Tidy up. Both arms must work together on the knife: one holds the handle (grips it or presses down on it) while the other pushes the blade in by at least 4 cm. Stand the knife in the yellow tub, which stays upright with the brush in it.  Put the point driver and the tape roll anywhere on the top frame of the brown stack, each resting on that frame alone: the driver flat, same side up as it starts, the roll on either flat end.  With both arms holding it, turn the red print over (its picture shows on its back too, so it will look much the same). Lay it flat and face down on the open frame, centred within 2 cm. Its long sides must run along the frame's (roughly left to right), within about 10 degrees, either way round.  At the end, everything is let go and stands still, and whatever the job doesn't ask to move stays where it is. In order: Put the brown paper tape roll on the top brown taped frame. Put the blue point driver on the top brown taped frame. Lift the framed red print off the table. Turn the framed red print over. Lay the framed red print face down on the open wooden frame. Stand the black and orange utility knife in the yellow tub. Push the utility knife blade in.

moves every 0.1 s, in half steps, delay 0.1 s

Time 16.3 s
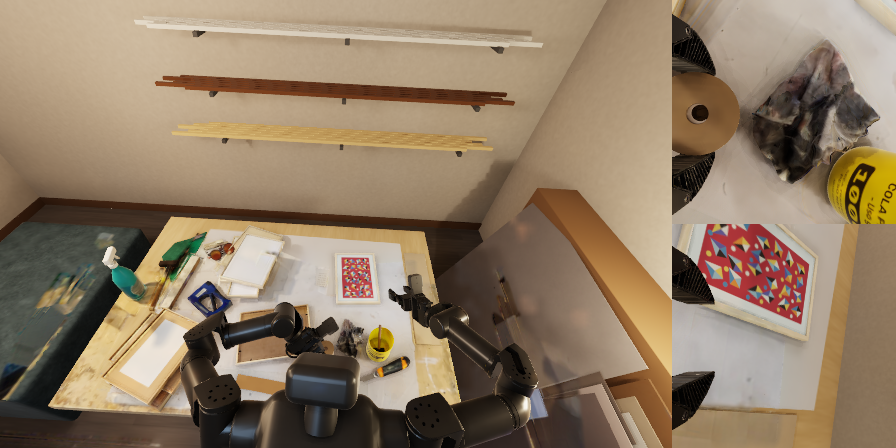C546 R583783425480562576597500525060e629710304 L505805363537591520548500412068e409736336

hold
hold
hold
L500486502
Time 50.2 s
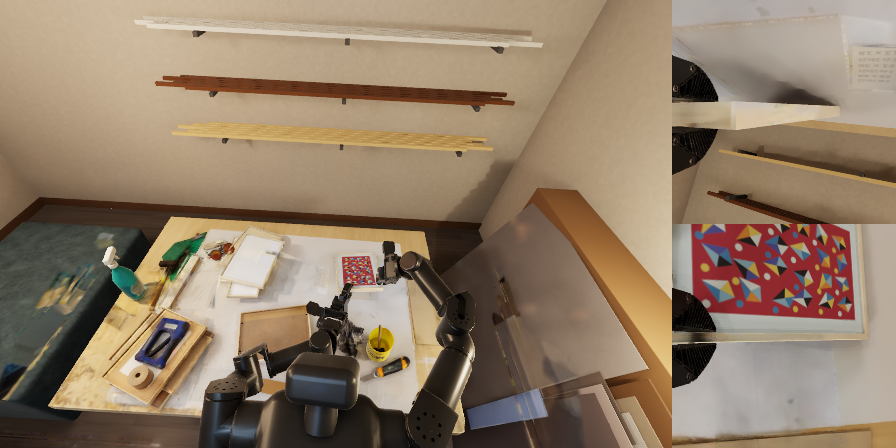C546 R566782432500594534600500500012e597704342 L531786429537528589495405532019e442761325

R502500500500500500521
R502500500500500500509
hold
hold
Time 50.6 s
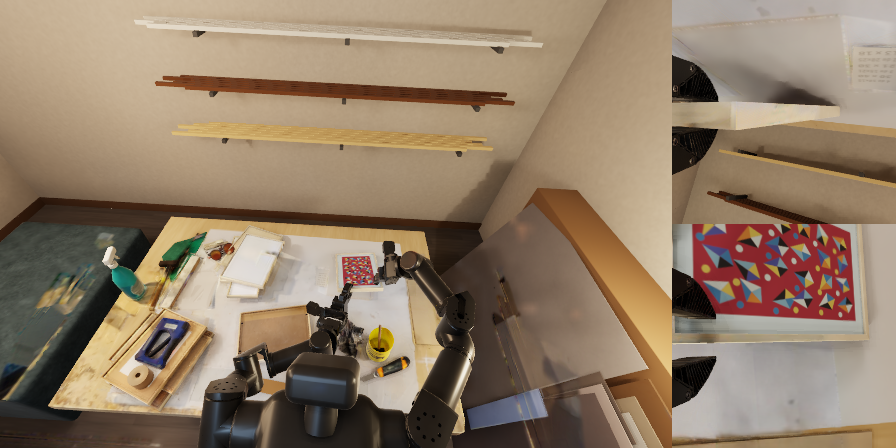C546 R566782432499594534600500501034e597704342 L531786429537528589495405532019e442761325

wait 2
R502488496
R505476492
R513444485
R518420476
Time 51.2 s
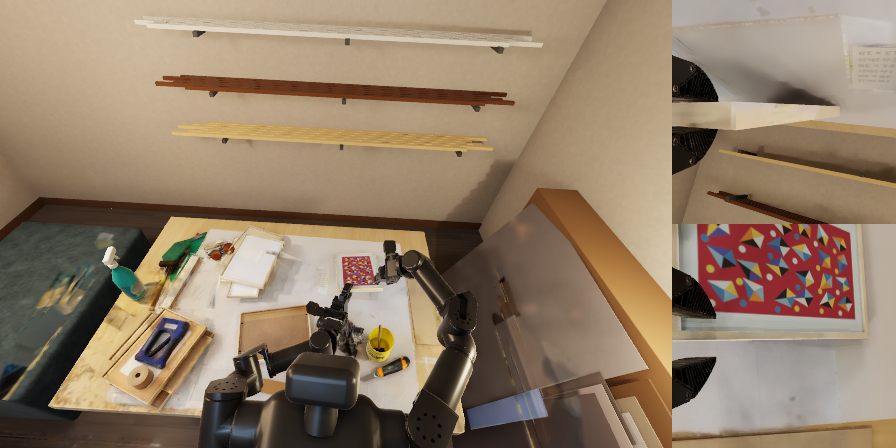C546 R567779431500594533600500500034e600702340 L531786429537528589495405532019e442761325

R523416466511498511500
R526428454518494524500
R532448439521494534509 L500494500506500501490e493492509
R528462434524492540509 L500486500510500499490e493494509
